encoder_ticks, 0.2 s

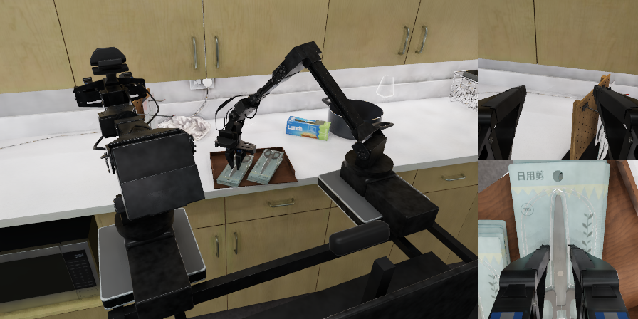R joints 26 49 -4 6 44 -116, 434 -80 37, -2 6 -100, 68 73 3, 19. L joints 4 -55 68 0 -16 1, 294 311 466, 100 7 5, 7 -100 -1, 65. Camera -591 313 747, 79 -32 -53, -37 -93 0
2345,2605,2005,2115,2553,723,19,2095,1419,2819,2049,1865,2054,65

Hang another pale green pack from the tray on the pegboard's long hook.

2344,2589,2006,2113,2556,725,13,2095,1419,2819,2049,1865,2054,65
